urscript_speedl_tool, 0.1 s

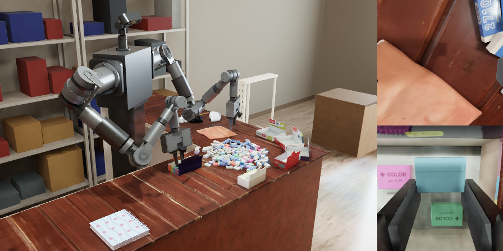R -43 818 1713, 14 98 -16, -77 0 -64, 27. L 253 779 2132, 0 100 -1, -35 -2 -94, 80. Camera 858, 0 34 94, 100 0 0

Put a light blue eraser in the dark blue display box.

speedl(in_tool([-0.023, 0.012, 0.052, 0.00, 0.00, 0.00]), a=5) # right
rq_move(181) # right
speedl(in_tool([0.000, 0.000, 0.000, 0.00, 0.00, 0.00]), a=5) # left
rq_move(0) # left
